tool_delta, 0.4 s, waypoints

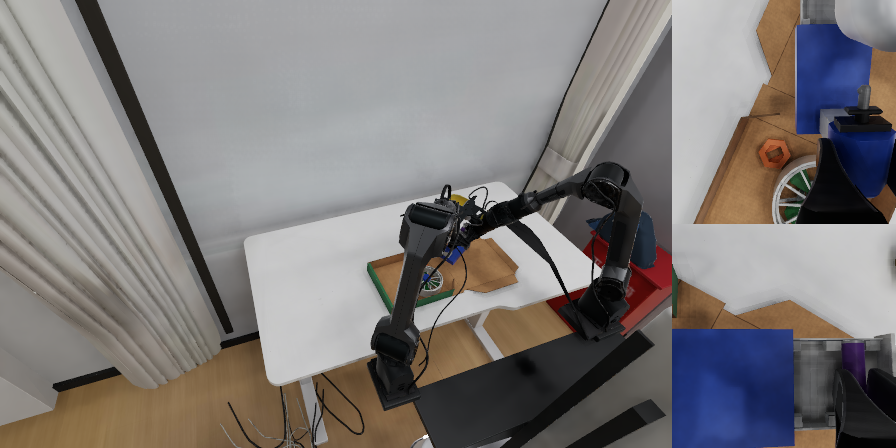R 460 849 856, -10 84 53, 68 -33 66, 13. L 359 814 763, 30 91 28, 70 -1 -72, 34. Camera 961, 0 69 73, 100 1 0

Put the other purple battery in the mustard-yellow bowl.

R500501462499499501487 L503500500500501500486
